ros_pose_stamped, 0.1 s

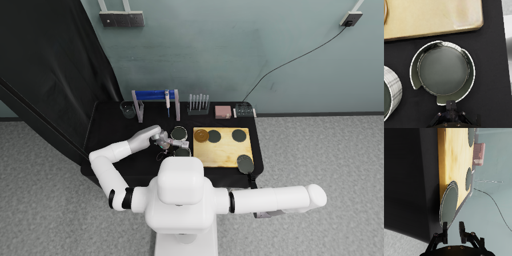R 230 -408 67, 91 6 -42, 42 3 91, 21. L 367 82 44, -1 -28 -96, -100 5 -1, 0. Camera -153 -29 1329, 49 -1 -87, 2 -100 2
right_pose: {position: {x: 0.2299, y: -0.4081, z: 0.0667}, orientation: {x: 0.574, y: 0.616, z: 0.394, w: 0.369}}
right_gripper: {position: 0.0208}
left_pose: {position: {x: 0.3672, y: 0.0821, z: 0.0437}, orientation: {x: 0.681, y: -0.718, z: 0.101, w: 0.102}}
left_gripper: {position: 0.0000}

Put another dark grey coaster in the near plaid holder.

right_pose: {position: {x: 0.2309, y: -0.4088, z: 0.0573}, orientation: {x: 0.574, y: 0.617, z: 0.393, w: 0.368}}
right_gripper: {position: 0.0213}
left_pose: {position: {x: 0.3672, y: 0.0821, z: 0.0436}, orientation: {x: 0.681, y: -0.718, z: 0.101, w: 0.102}}
